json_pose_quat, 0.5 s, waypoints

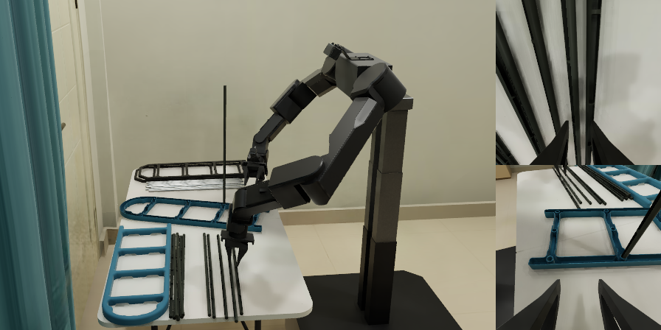R 338 -266 86, 30 84 -44, 94 -34 0, 40. L 448 261 36, 15 10 -98, -99 6 -15, 22. Camera 560 1785 917, -10 -93 -34, -99 10 0
{"right": {"position": [0.338, -0.266, 0.086], "rotation": [0.303, -0.694, -0.490, -0.432], "gripper": 0.040}, "left": {"position": [0.448, 0.261, 0.036], "rotation": [0.088, -0.687, 0.721, -0.017], "gripper": 0.022}}

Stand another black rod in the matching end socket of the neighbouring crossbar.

{"right": {"rotation": [0.303, -0.694, -0.491, -0.431]}, "left": {"position": [0.433, 0.254, 0.022], "rotation": [0.070, -0.685, 0.725, -0.007]}}
